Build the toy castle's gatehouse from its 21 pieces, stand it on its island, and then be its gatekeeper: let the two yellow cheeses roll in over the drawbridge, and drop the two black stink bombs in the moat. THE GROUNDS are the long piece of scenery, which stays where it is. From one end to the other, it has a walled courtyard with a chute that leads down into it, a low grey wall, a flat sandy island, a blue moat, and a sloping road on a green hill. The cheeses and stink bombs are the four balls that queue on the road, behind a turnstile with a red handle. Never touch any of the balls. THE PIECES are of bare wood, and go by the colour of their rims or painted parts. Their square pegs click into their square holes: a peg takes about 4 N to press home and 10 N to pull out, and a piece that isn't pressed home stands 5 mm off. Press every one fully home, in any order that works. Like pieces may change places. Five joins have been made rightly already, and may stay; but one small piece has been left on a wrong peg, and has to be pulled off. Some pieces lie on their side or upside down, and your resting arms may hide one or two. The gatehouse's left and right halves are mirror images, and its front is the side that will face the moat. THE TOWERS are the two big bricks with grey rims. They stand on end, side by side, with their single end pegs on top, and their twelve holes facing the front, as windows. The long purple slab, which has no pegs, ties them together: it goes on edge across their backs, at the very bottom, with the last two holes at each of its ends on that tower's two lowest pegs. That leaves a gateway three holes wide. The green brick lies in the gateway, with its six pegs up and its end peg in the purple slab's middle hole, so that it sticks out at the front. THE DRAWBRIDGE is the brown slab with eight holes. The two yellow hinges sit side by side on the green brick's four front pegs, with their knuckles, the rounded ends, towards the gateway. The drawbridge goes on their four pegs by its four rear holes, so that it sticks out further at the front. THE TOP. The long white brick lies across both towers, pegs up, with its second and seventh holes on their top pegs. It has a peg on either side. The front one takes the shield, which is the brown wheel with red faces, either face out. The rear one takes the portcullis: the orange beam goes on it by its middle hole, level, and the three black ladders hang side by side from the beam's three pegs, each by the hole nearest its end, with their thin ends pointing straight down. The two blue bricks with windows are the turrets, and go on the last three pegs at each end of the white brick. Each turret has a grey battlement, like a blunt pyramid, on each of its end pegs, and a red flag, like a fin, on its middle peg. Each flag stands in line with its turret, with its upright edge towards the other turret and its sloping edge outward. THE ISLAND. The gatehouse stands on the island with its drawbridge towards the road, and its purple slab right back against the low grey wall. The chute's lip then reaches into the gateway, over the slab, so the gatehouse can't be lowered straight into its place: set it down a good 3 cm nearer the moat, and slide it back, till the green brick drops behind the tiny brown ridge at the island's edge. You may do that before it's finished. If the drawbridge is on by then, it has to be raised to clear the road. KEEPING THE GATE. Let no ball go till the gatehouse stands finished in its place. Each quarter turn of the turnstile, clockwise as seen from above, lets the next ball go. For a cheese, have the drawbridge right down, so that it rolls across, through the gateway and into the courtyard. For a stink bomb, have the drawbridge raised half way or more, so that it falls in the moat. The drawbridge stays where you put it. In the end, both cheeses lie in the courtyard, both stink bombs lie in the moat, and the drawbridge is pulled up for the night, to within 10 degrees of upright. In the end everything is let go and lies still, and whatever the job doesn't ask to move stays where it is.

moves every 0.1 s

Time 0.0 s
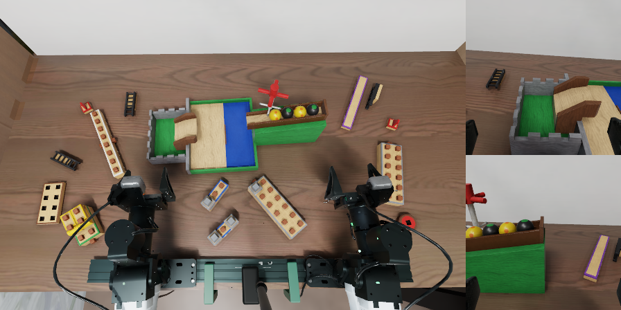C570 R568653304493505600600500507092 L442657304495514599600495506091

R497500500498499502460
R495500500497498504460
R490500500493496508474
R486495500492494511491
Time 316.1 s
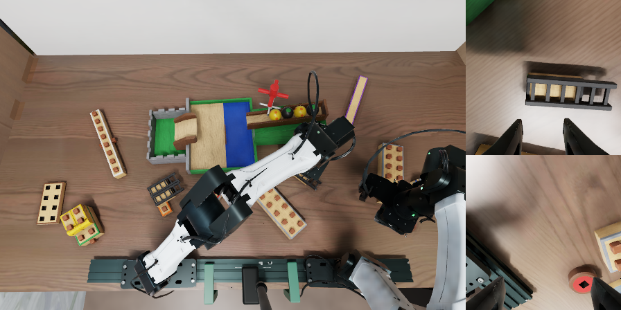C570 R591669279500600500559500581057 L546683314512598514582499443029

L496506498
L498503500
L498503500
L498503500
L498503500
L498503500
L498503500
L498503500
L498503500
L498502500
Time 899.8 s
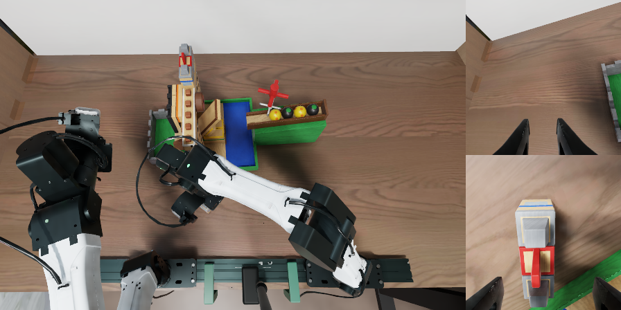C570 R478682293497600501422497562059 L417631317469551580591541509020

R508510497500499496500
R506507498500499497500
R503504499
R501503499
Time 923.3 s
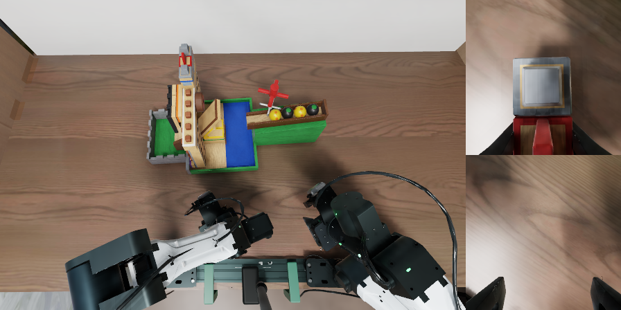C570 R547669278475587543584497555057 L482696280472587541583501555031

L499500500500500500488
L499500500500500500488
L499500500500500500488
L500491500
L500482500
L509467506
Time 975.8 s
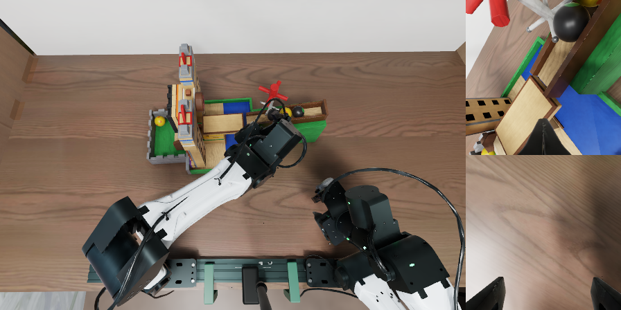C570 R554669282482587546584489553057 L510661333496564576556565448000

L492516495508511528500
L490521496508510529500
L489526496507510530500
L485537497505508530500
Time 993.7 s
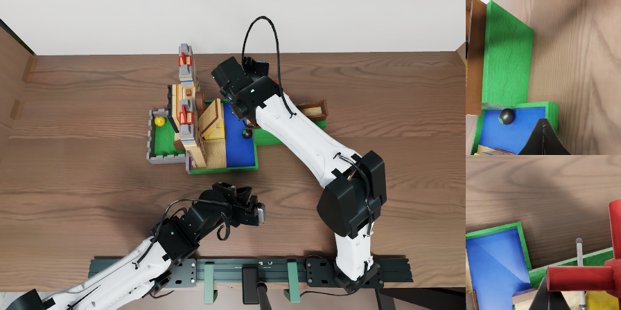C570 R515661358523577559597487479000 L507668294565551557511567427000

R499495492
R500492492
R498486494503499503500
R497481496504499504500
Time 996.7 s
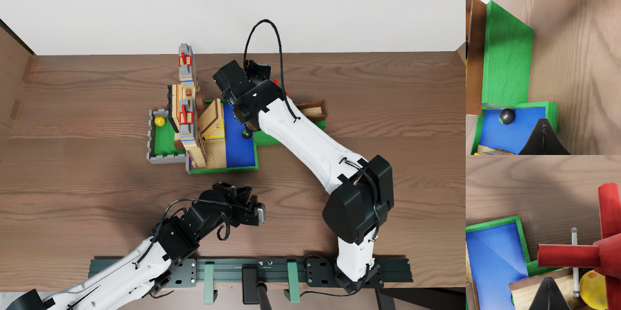C570 R516660354522578558597487479000 L507668294565551557511567427000

R490477485500499502500
R485466482501498505500
R480465485499496512500
R478471488496494517500
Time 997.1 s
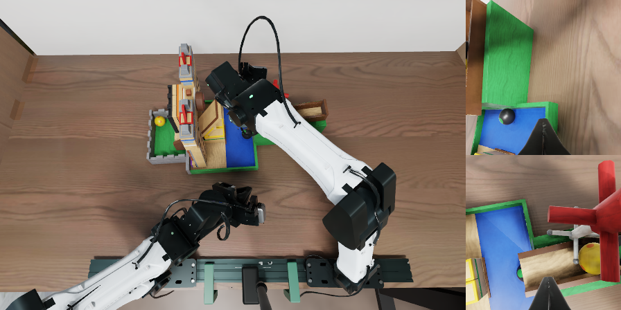C570 R512654348518581555598490483000 L507668294565551557511567427000

R477482491492493520500
R476490491489491520500
R475492491489490521500
R476492493489490521500
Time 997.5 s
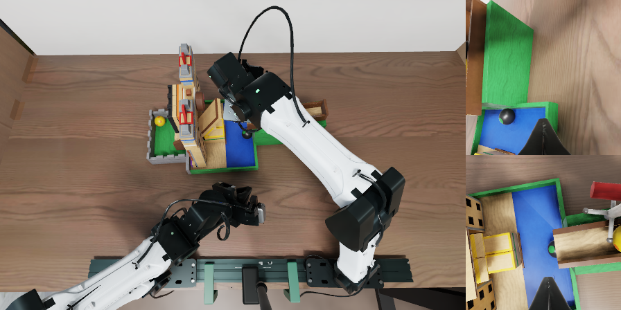C570 R504652344498589546599507491000 L507668294565551557511567427000

R476490493489489522500
R475487493490488522500
R475488493490487522500
R474487493491486522500
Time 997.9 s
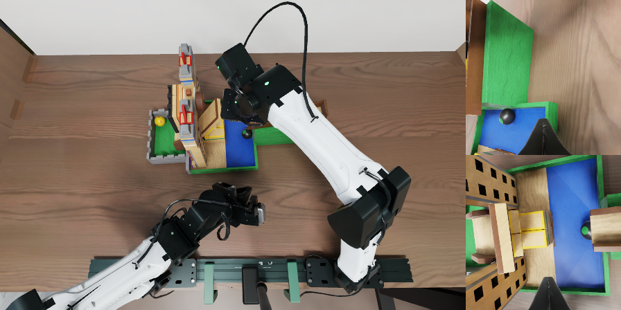C570 R498651341476591534596526497000 L507668294565551557511567427000

R473487494492486522500
R473488496493486521500
R479490499496489516500
R482494501497491513500
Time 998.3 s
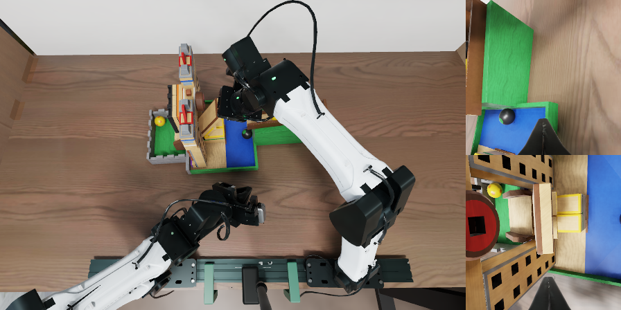C570 R492648338458587524590543503000 L507668294565551557511567427000

R484499502498492511500
R485502504498493510500
R490505504498494507500
R493510504498495504500
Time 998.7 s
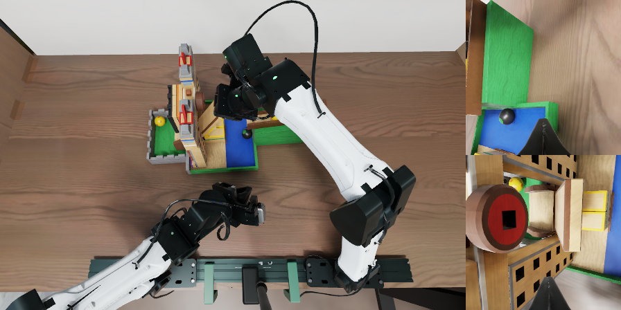C570 R488646338449583521586551507000 L507668294565551557511567427000

R494514506499496502500
R494517506499497501500
R494521506498497500500
R496522504497497500500
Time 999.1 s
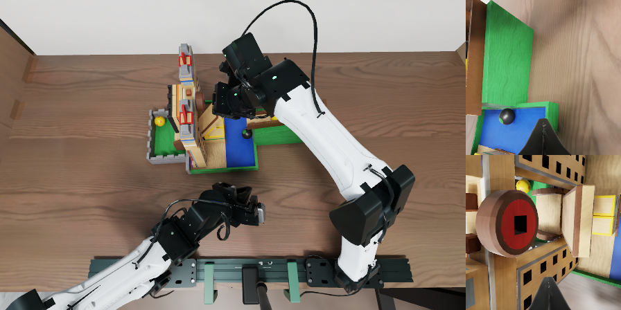C570 R486646339446581522584553508000 L507668294565551557511567427000

R497522503497498499500
R498519502497498499500
R499519503497498499500
R499518503497498499500
R499518503497498499500
R499518503497498499500
R499518503497498499500
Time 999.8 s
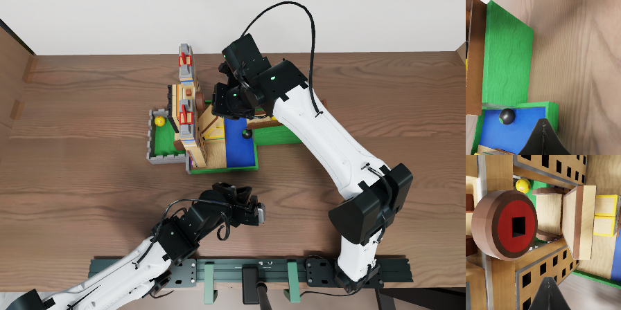C570 R486647339446581521584554508000 L507668294565551557511567427000

R499518503498498499500
R499515502
R501509501
R501505501
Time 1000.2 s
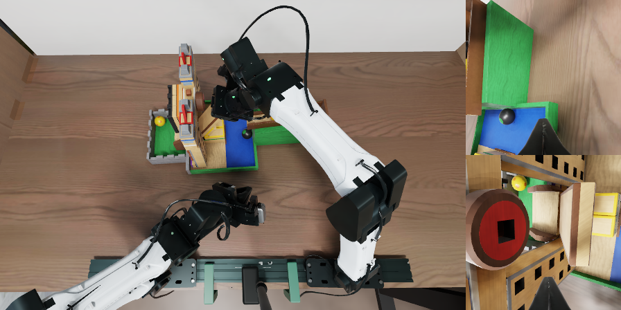C570 R485650339446582519584553508000 L507668294565551557511567427000

R501504501
R501504501
R501504501
R501504501
R501504501
R501504501
R501504501
R501504501
R501504501
R501502502
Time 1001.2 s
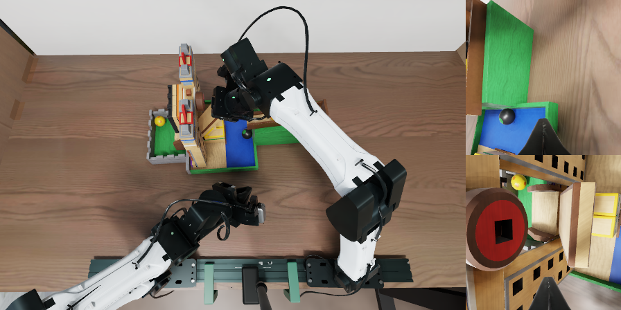C570 R485651339446582519584553509000 L507668294565551557511567427000

R501502501
hold
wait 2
R498505502
R495509503
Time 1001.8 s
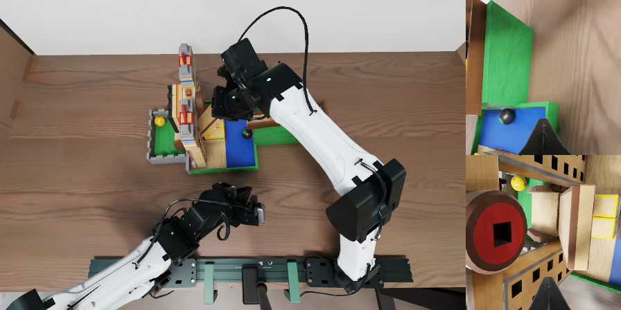C570 R485651340446582519584553510000 L507668294565551557511567427000

R493515504
R491518504
R491516502
R492513501
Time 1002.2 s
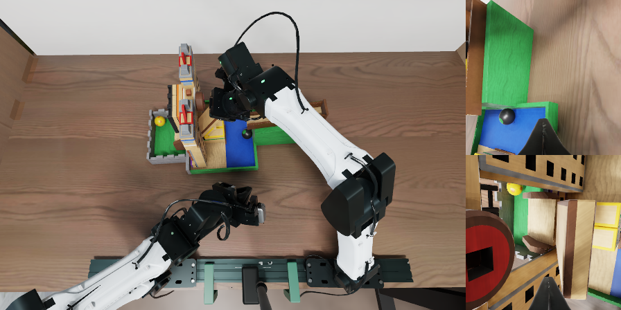C570 R483656342446582519584553510000 L507668294565551557511567427000

R499510503
R505510505
R514511504
R522513503
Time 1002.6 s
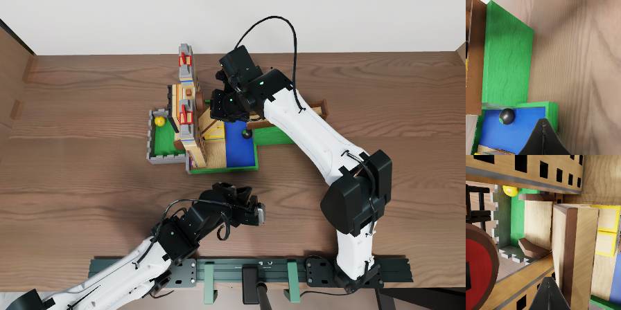C570 R484661343445582518584554509000 L507668294565551557511567427000

R524511502500500497500
R519501501503499495500
R510490500506498494500
R509490499506498491500
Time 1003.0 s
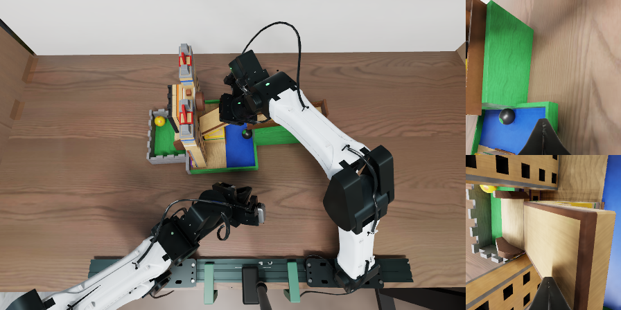C570 R490666343449585515586550509000 L507668294565551557511567427000

R509490500507498490500
R507488504509498489500
R505486506510497489500
R503487507510497489500
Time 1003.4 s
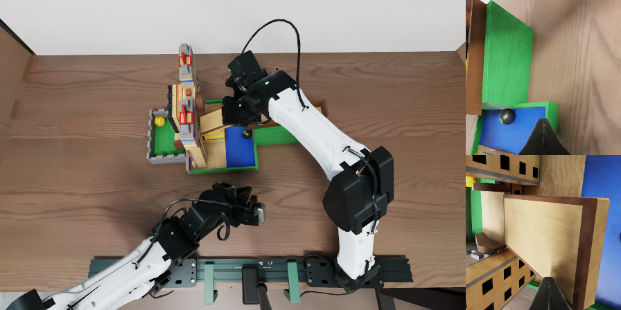C570 R493666343457589516590541512000 L507668294565551557511567427000

R502490507509497489500
R502494506509497489500
R502496505508497488500
R502496505508497488500
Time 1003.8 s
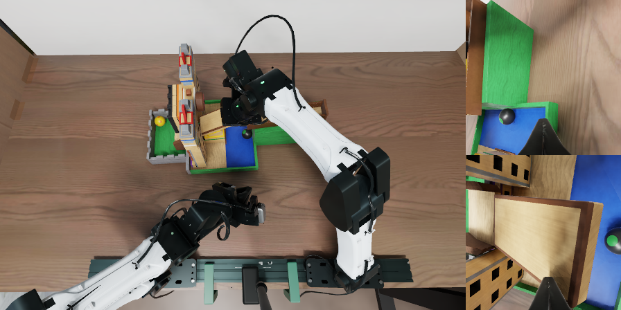C570 R494666343465592519593531518000 L507668294565551557511567427000

R503496505508497488500
R504497506508497487500
R507501506507498489500
R510505507506499491500
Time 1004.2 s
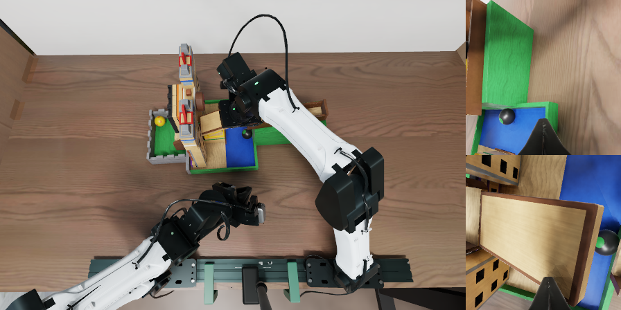C570 R495667343473594522595522522000 L507668294565551557511567427000

R514511506505500493500
R518518504504501494500
R517517501504502492500
R515508501506503491500
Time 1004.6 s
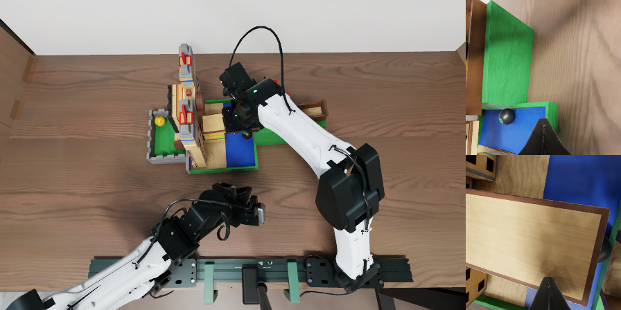C570 R498676344478595522596517523000 L507668294565551557511567427000

R511500503508504490500
R511499504509504489500
R509500503509505489500
R508504502509505490500
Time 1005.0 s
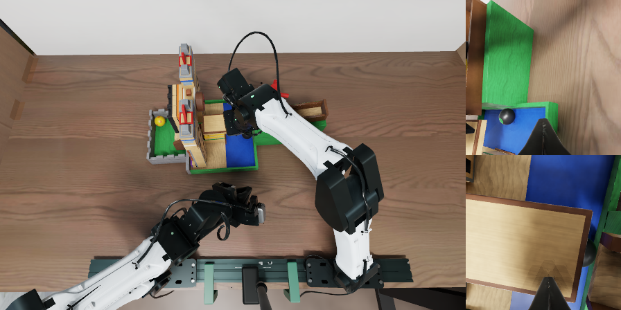C570 R500679344486595528597508522000 L507668294565551557511567427000

R510509502506505492500
R512514501504505493500
R511514500502504494500
R511514499501504494500
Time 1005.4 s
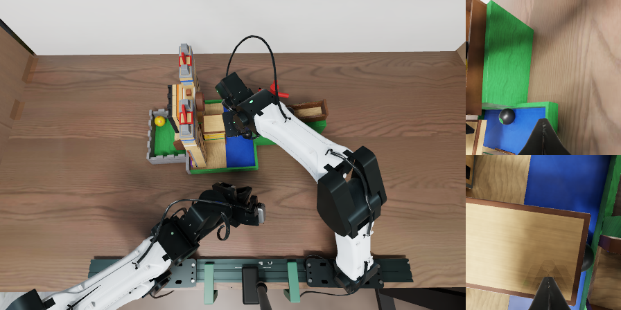C570 R500679345487594533597505522000 L507668294565551557511567427000

R510514498500504494500
R510514498499504494500
R508502498499504494500
R506491498499504494500
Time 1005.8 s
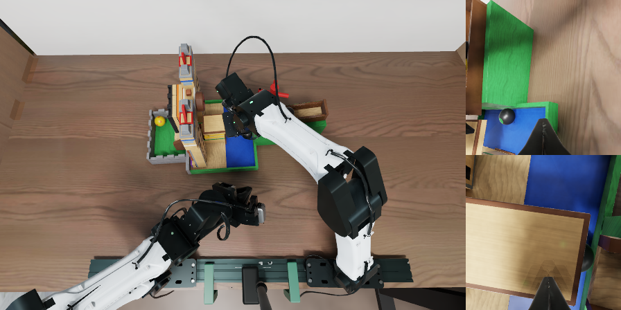C570 R501679344488594532597504522000 L507668294565551557511567427000

R505491500500504495500
R501491505502504497500
R500492507503504498500
R500491507504504499500
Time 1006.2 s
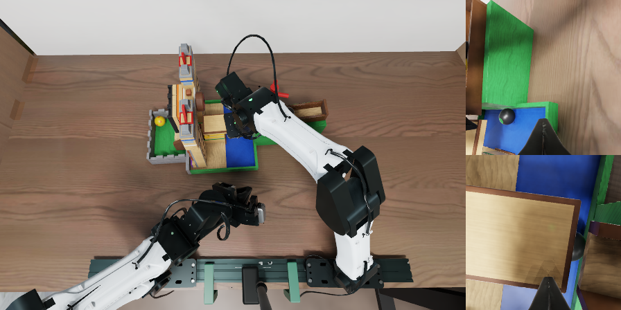C570 R502679343492595530598502521000 L507668294565551557511567427000

R499491507504503499500
R500492506504503499500
R500492506504503499500
R500492506504503499500
R499492506504503499500
R499492506504503499500
R499492506503503499500
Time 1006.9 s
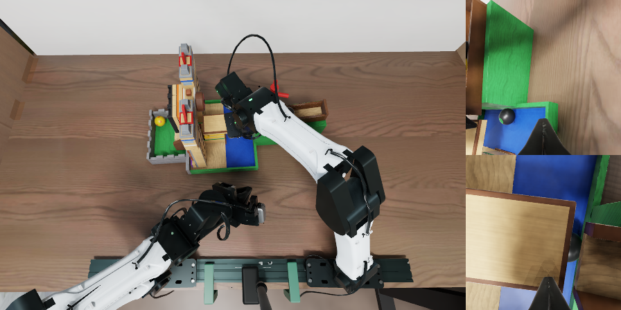C570 R503678343493595530598501520000 L507668294565551557511567427000

R498492505503502500500
R497492505503502500500
R497492504503502500500
R498492504503502500500
R497492504503502500500
R497492504503502500500
R497492504503502500500
R497492504502502500500
R497492504502502500500
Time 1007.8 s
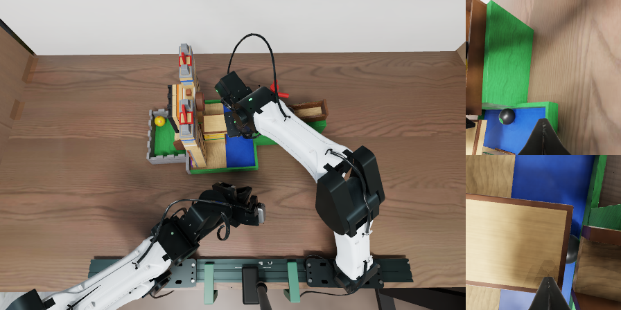C570 R503678344493595531598501520000 L507668294565551557511567427000

R497493503
R498496501
R498496501
R498496501
R498496501
R499488498
R499480495
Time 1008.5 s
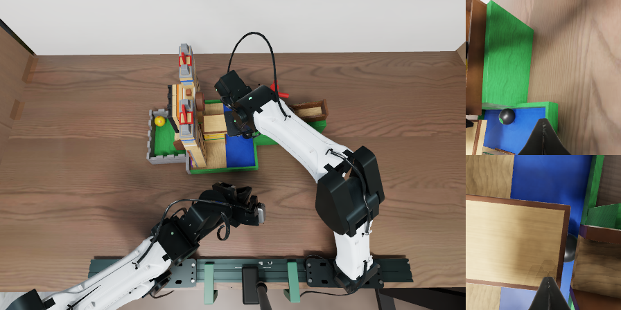C570 R503677344494595531598500519000 L507668294565551557511567427000

R501466493503502500500
R502453491505503501500
R511440492511507500500
R518429494517512499500
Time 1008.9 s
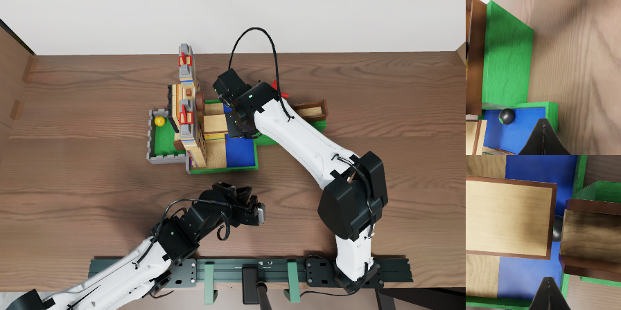C570 R506670340499595531599496515000 L507668294565551557511567427000

R527429496521516498500
R534437497522519497500
R539451497521520495500
R542465496519520494500
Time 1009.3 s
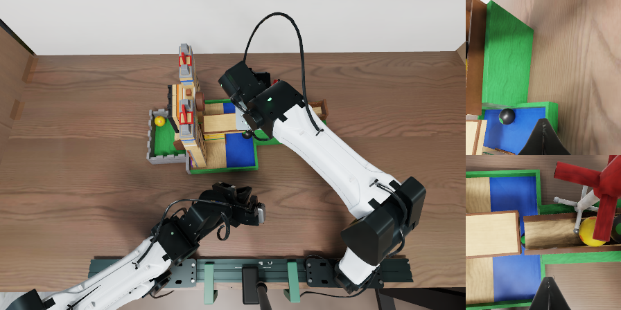C570 R514652339508587549600492498000 L507668294565551557511567427000

R536478499516517495500
R530484501513513497500
R525488502510510498500
R521490501508508498500
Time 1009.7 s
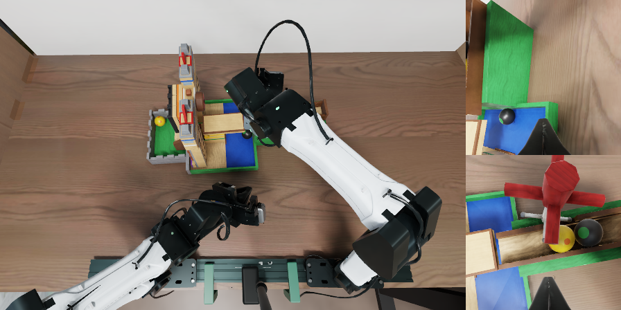C570 R521650340517581557598489486000 L507668294565551557511567427000

R518492502506506499500
R516494503505505499500
R515495503504504500500
R514496503504503500500
